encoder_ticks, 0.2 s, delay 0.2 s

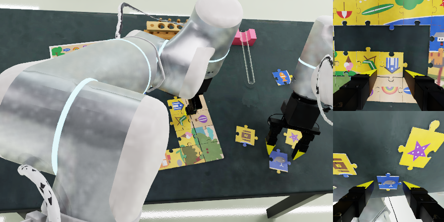R joints 31 -39 -26 109 -11 16 39, 471 -272 26, -49 12 -86, -23 -97 0, 65. L joints -37 -75 38 78 6 42 -125, 634 -10 19, 0 0 -100, 99 17 0, 57. Camera 145 206 850, 48 -16 -86, -7 -99 15
2406,1602,1748,3288,1927,2230,2495,65,1632,1190,2481,2930,2121,2530,625,57

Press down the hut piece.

2406,1602,1748,3288,1927,2230,2495,65,1633,1199,2484,2939,2123,2534,629,17
